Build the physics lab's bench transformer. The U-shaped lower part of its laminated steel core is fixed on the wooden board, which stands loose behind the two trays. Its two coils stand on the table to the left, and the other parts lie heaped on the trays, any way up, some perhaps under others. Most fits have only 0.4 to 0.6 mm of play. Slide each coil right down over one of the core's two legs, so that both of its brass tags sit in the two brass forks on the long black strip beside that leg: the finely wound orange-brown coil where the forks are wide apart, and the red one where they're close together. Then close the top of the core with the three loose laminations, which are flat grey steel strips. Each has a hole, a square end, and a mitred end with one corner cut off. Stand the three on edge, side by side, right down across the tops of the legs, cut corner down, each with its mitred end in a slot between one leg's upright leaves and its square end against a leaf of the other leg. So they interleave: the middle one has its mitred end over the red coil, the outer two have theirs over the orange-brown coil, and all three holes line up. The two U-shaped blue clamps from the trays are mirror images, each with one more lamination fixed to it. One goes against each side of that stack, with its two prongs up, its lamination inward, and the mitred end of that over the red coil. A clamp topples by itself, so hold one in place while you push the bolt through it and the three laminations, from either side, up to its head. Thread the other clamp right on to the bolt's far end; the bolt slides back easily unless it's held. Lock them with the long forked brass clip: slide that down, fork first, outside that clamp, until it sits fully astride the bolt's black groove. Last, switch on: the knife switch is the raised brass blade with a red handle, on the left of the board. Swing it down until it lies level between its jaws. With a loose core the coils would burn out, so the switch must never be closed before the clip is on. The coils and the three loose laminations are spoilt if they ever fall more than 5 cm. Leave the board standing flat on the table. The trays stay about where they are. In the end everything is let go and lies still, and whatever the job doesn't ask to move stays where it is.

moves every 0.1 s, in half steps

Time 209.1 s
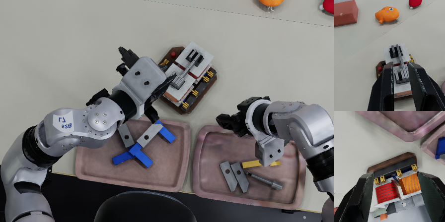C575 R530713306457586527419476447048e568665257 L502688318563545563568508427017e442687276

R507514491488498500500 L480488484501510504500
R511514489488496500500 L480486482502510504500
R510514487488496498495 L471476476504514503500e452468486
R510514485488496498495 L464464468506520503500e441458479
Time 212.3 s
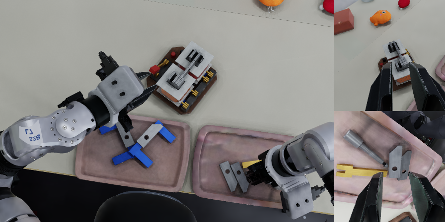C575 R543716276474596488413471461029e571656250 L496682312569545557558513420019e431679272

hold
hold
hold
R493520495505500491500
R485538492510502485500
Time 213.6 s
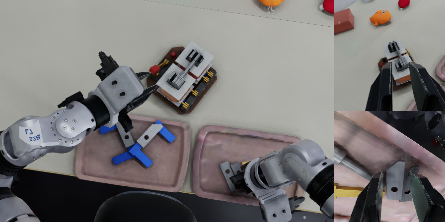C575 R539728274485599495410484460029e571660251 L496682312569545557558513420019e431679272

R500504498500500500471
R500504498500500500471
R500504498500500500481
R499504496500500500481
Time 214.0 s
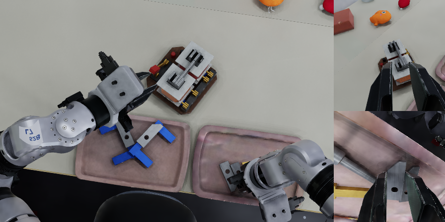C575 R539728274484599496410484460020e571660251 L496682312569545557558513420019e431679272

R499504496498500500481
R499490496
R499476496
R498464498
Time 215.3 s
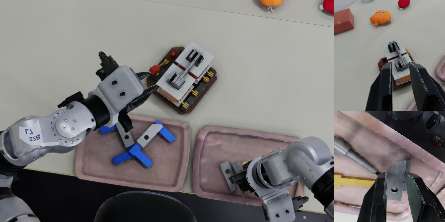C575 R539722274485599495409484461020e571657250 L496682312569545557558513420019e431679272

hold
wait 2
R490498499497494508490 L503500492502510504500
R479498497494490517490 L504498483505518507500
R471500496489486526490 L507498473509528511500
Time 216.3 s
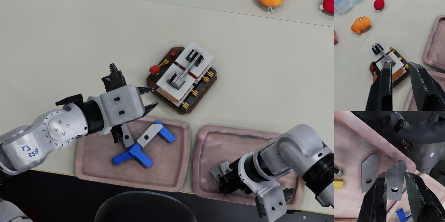C575 R528721271460589477425455452020e569661255 L497682304579548539530525408019e426675269

R455494498479482527490 L504510465511540511500
R453494498479482527490 L502514466511540509500
R453492498479480527490 L499518464509540509500
R452490500481480525490 L495520464509542507500
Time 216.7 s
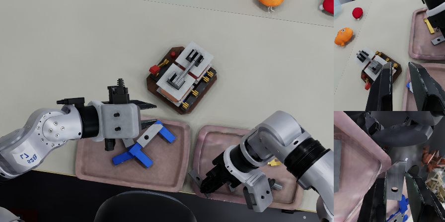C575 R518719270449577460442436450020e564665262 L497685297584551521505532405019e423674265

R450488502481480525490 L494520467509542507500
R456488506484484520490 L491526465509542507500
R465490507488488516490e464492531 L491528463509542505500
R463486509490488515490e463488529 L487534463506542503500
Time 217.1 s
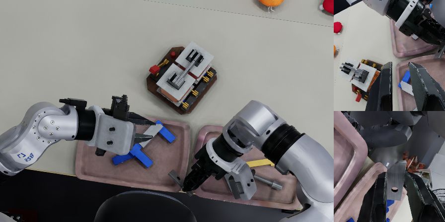C575 R510716270445565448457424451020e557667268 L495689291585553502479536409019e422675263

R457482508488486518490 L487536463506542503500
R451476508490484519490 L487540461506542501500
R453472514494486519490 L485542460506540499500
R470480514498490512490 L488530471504526499500
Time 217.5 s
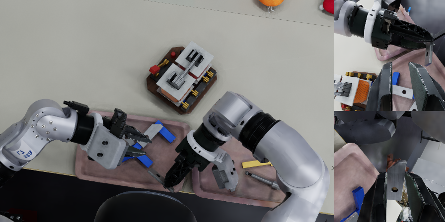C575 R501712271443555438471417453020e550666273 L493695285583553484459539418019e422679261

R489492509501496504490e483484508 L489528475504524498500
R501500506e492482503 L491528475504524498500
L491532475502524498500
L491524479502518498500
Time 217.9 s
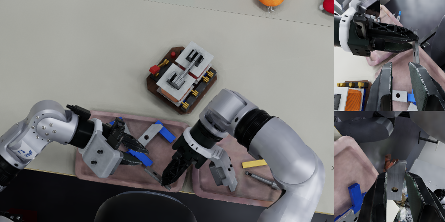C575 R500711272444554438472417452020e548664274 L492699282581553475449542425019e423682261

L491522481500514498500
L494518483500512498500
L496516484500510498500
L496516484500510498500
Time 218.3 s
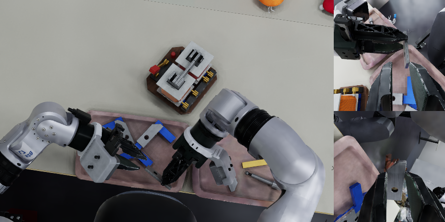C575 R500711272444555438472417452020e547664274 L490703279579553470444544430019e423684260

L496516484498510498500
Re496488502 L496516484498510498500
Re496488502 L496512488498506498500
L497508492
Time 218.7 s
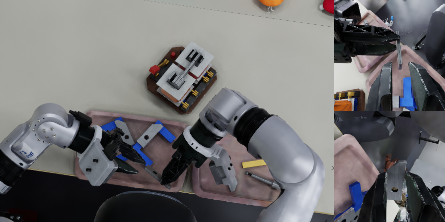C575 R500711272444555438472417452020e547662274 L490705278578552466441545433019e424685259

L499504494
L499502494
L499502494
L501502494
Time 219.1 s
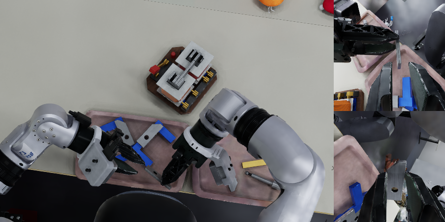C575 R500711272444555438472417452020e547662274 L490705278578552466441545433019e424685259

L501500496
hold
hold
hold
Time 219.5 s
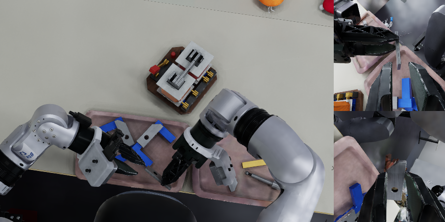C575 R500711272444555438472417452020e547662274 L490705277578552466441545433019e424685259

hold
L511508494502496502500
L521516493504494503500
L525520493507494505500
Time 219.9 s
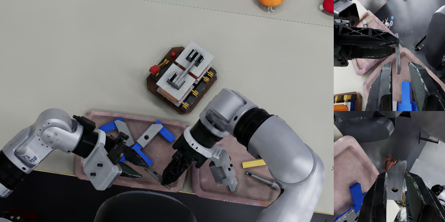C575 R500711272444555438472417452020e547662274 L492706276579552467442545432019e424686259

L520514497505494505500
L516512498
L514510498
L514510498
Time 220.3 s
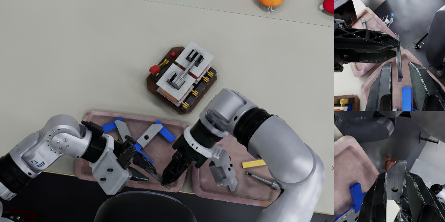C575 R500711272444555438472417452020e547662274 L495708275578554469443544431019e424687259

L514510498
L514510498
L514508498
L508504501
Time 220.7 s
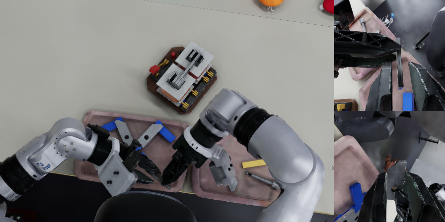C575 R500711272444555438472417452020e547662274 L497710274578554469443544431019e426689259

L504502501
L502500504504500499481
L502500504504500499481
L502500502502500500493
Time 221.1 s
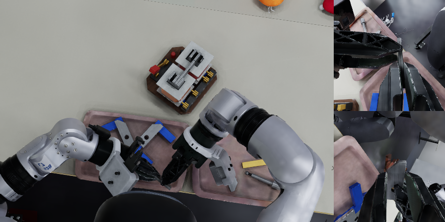C575 R500711272444555438472417452020e547662274 L497710274578554470443544431005e426689259

hold
hold
hold
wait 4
L500500500500500500514
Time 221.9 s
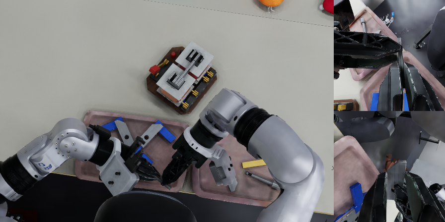C575 R500711272444555438472417452020e547662274 L497710274578555470443544431005e426689259

L500500502502500500508
hold
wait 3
L498496500
L496494501
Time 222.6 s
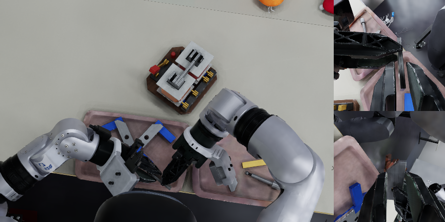C575 R500711272444555438472417452020e547662274 L497710274578555470442545432013e426689259

L494492501
L494492501
L496494501
L498498498
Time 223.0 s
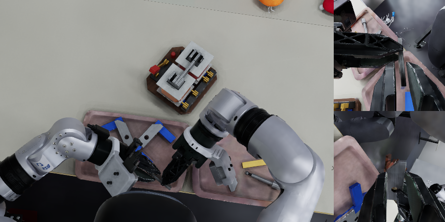C575 R500711272444555438472417452020e547662274 L497709274578555470443545432013e425688259

L498498498498500500487
L498500498498500500487
hold
hold
hold
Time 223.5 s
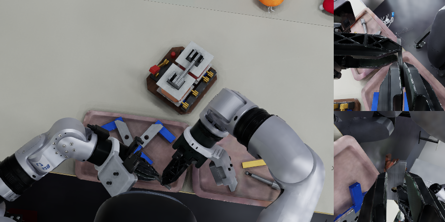C575 R500711272444555438472417452020e547662274 L497709274578555470442545432005e425688259

hold
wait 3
R500500500500500500514
R500500500500500500509
R500500500500500500507
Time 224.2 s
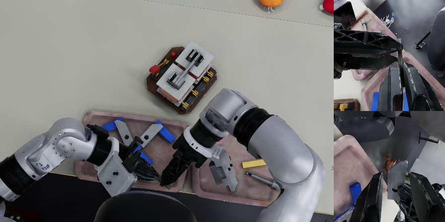C575 R500711272444555438472417452029e547662274 L497709274578554470443545431005e425688259

hold
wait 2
R509492507
R516486514
R522490529504508503500
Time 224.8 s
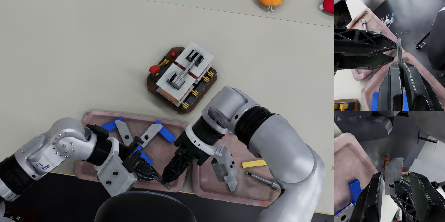C575 R501709274443554438473417452029e547662274 L497709274578554470443545431005e425688259

R521498540511514507500
R518508546517524510500 L495492511496490499496
R512516547520528514500 L491484521492482497496
R510516545520528516505 L490472532485470494496
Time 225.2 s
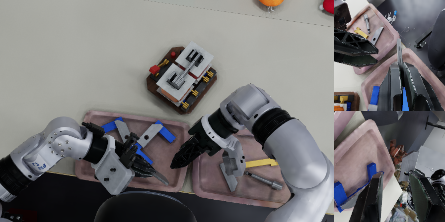C575 R505711282432556453470420448029e552662271 L495708276580554474448543426005e424687258

R508514543522526515505 L491468538485464490496
R509510535518524514500 L493468539485462490496
R508508529516520512500 L495468541486460488496
R507504523511516511500 L499468540486460488496
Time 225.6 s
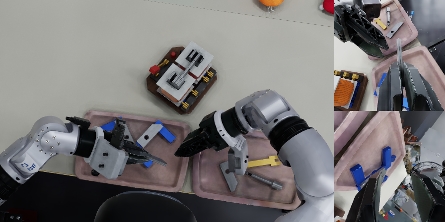C575 R507713288423556468468424444033e556665269 L494704282587548487466538414005e421685256

R511504521511514509500 L499472540489458489496
R513504521509514507500 L501474542489458489496
R512502519509514507500 L503476540489458489496
R512502517509512505505 L505478542491458489496
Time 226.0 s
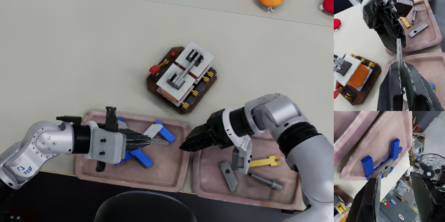C575 R509714292419555479466426442034e559666266 L494700290590542509494532405005e420684254

R514500516507512505505 L505482542491460491496
R512500515506510503505 L506484544489458491496
R514498516504512503500 L508484543489458491496
R518498518506512503500 L512484543489458493496
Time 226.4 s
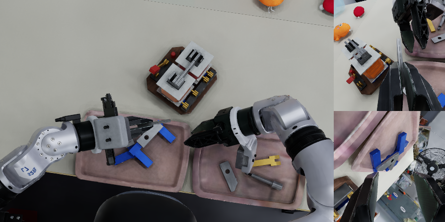C575 R512714294417554486463428441039e561666265 L495697298588538529520526405005e422685255

R519496520506512503500 L512488543489460493496e525528525
R519494520506512501500 L514492545489460495496e534530532
R519494520504512499500 L512496547488458498496
R521494519504514499500 L516498548488458500496
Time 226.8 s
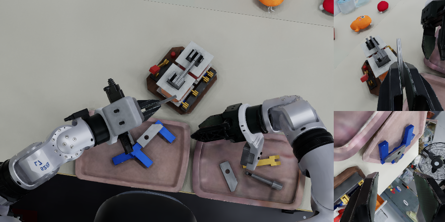C575 R515713297417555493459431441039e562666264 L499694306580537548544519412005e428690261

R519492522504512499500 L518506548486458500496
R519488524504512499505 L523512551484458504496
R517488524506512499505 L524516557483458508496
R521480536508516497500 L528522561483462512496
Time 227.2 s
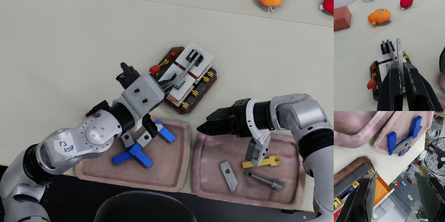C575 R519712301417556501454433442044e563665263 L504694316566541563565511425005e442694270

R527474551509522495500 L531526567484462514496
R519478540507518495500 L520522546490474513496
R515480540507518495500 L519520538494482513496
R514478543507520495500 L517516536498486512496e527478521
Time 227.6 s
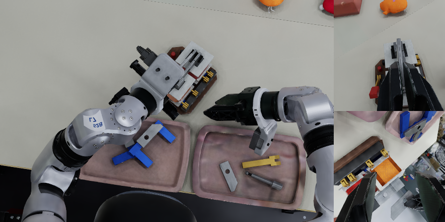C575 R522708309420559513445438444044e562663263 L508697324553550569575511435005e454693275

R514476549507520495500 L525510535499488510496e529476522
R511478541508518497500 L522508527499490508496
R507488525504510499500 L516502514499494506496
R505488520504510499500 L511496507
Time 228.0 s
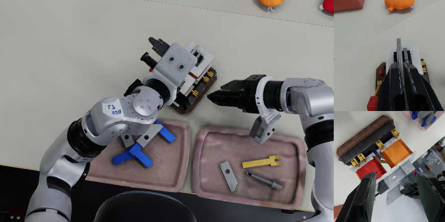C575 R524706315424561522439442446044e561662265 L511700328547554570578512439005e458691278

R505488522504508499500 L506492501
R503486522504508499500 L508490499
R505488520504508499500 L508490499506504501496
R504490518504508499500 L508488499506504499496
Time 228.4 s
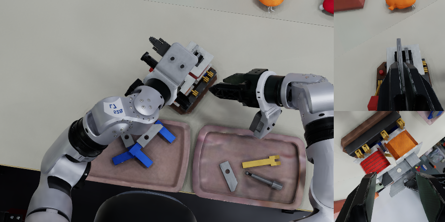C575 R524704318425561526436444448044e560661265 L511700328546554571578513439005e458690278

R502490518504508499500 L508490499
R502488518504508499500 L504492501
R500490514502506500500 L502496502
R499494508
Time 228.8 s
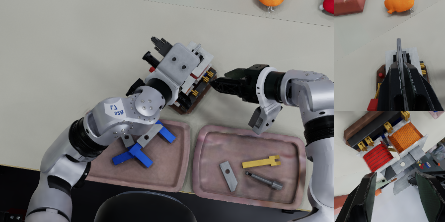C575 R525703321427562530433445449044e560661266 L512699329547552571578514439005e458690278

R501496504
R500496502
R500496502
R500496502
R500496502
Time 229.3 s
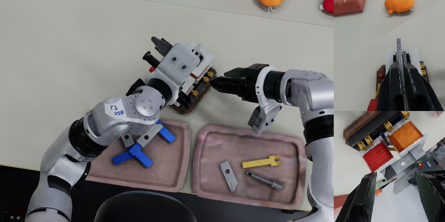C575 R525703321427561530433445450044e560661266 L512699329547552571578514439005e458690278

hold
hold
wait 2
L500504498497498504496
L499508496495496507496
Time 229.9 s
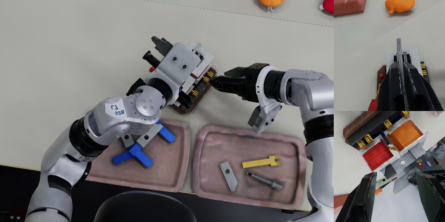C575 R525703321427561530433445450044e560661266 L512699329546553571578515439005e458690278

L499512496495496507496
L498510496
L500508498
L502508498
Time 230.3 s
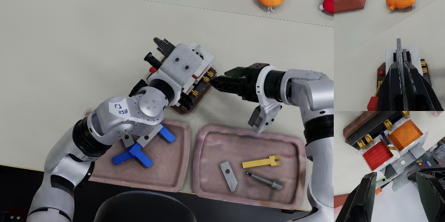C575 R525703321427561530433445450044e560661266 L512700328544555571578516440005e460690278

L501508496
L501510496e492498501
L499508496e492498501
L501508496
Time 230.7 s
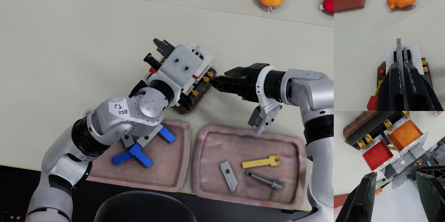C575 R525703321427561530433445450044e560661266 L512700328544555572578516440005e459690279

L504504498
L502504498
hold
hold
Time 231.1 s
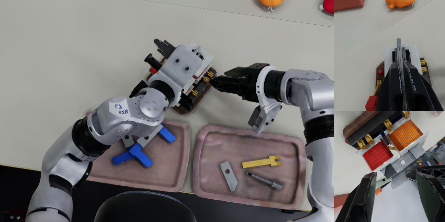C575 R525703321427561530433445450044e560661266 L512701328544555571578515440005e459690279

hold
L502502498
L504502498
L503502496
L503504496500502498496
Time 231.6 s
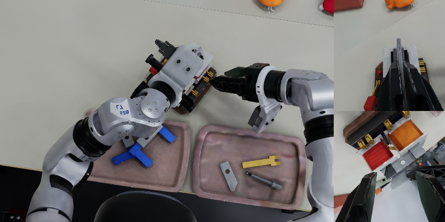C575 R525703321427561530433445450044e560661266 L512701328544555571578515440005e459690278

L503504496
L503504496
L501506496498502498496
L500506498496502497496
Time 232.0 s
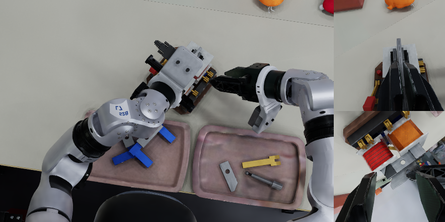C575 R525703321427561530433445450044e560661266 L512701328545554571579514440005e459690278

L498508498493502491496
L498510498488500485496
L498512498488500485496
L498508500488500485496
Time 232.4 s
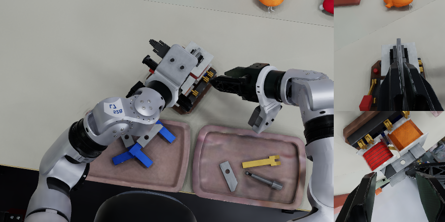C575 R525703321427561530433445450044e560661266 L512702328548555569579506440005e457691277

L498510500491500489496
L498510500491500489496
L500506500495500493496
hold
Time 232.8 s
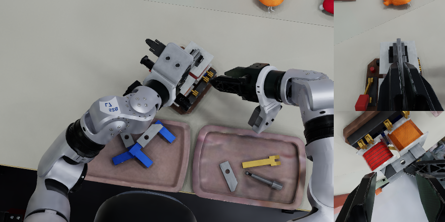C575 R525703321427561530433445450044e560661266 L512703328550555567580500440005e456692277

hold
hold
L498502500498500498514
L498502500498500498511
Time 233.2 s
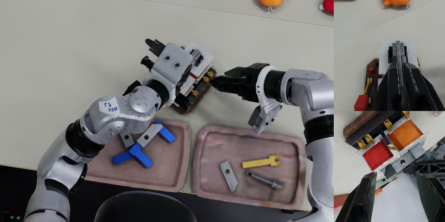C575 R525703321427561530433445450044e560661266 L512703328551555566580499439011e456692277

L498502500500500500507
hold
hold
hold
L500492498
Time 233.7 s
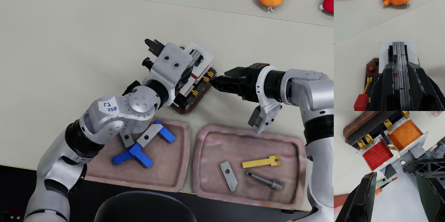C575 R525703321427561530433445450044e560661266 L512704328551555566580499439015e456692277

L498484498
L495476495
L495468493
L499476492
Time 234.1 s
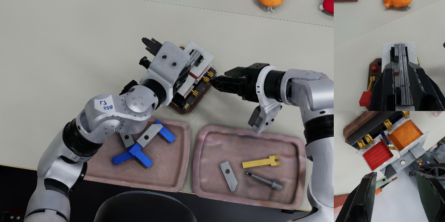C575 R525703321427561530433445450044e560661266 L510700327551555566580499440015e456692277

L501486496
L504492498
L504494499
L504494499
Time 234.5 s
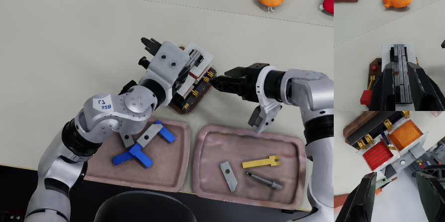C575 R525703321427561530433445450044e560661266 L510700327551555566580499440015e457691277

L504494499
hold
hold
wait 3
R493508495505508495500 L496498497498498496500
